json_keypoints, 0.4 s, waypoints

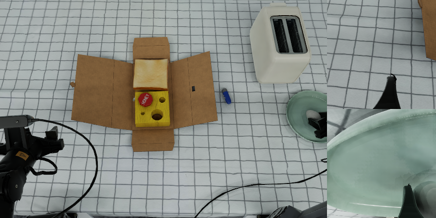R 320 -470 32, 49 30 -82, -51 86 0, 35. L 217 316 195, 70 6 -71, 9 -100 0, 62. Camera -2 7 857, 39 1 -92, 1 -100 0
{"right": {"points": [260.7, -505.7, 130.6, 334.0, -493.7, 32.4, 306.0, -446.5, 32.6]}, "left": {"points": [132.3, 307.8, 279.6, 220.2, 274.9, 194.4, 213.0, 356.2, 194.7]}}

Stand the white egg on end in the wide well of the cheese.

{"right": {"points": [260.6, -505.3, 178.1, 324.7, -478.4, 79.8, 314.3, -461.3, 79.7]}, "left": {"points": [132.6, 307.7, 276.7, 221.2, 274.5, 192.3, 213.8, 356.2, 192.2]}}
